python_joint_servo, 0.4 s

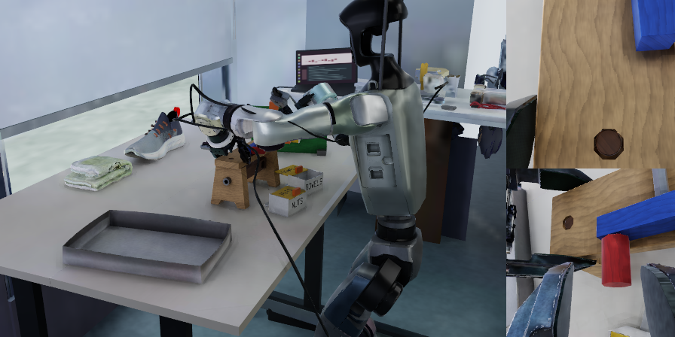R joints -53 -19 41 -37 106 4 -92, 269 43 159, 67 44 -60, 1 -81 -59, 35. L joints -78 57 -60 23 -34 16 -73, 328 95 111, -1 -63 -77, -100 0 1, 68. Camera -339 1240 549, 45 -83 -33, -88 -47 0
right.servo_j([-0.929, -0.328, 0.722, -0.649, 1.857, 0.063, -1.607])
right.gripper.move(0.035)
left.servo_j([-1.368, 1.002, -1.052, 0.409, -0.596, 0.280, -1.277])
left.gripper.move(0.068)

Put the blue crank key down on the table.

right.servo_j([-0.939, -0.338, 0.749, -0.649, 1.866, 0.042, -1.607])
right.gripper.move(0.034)
left.gripper.move(0.027)
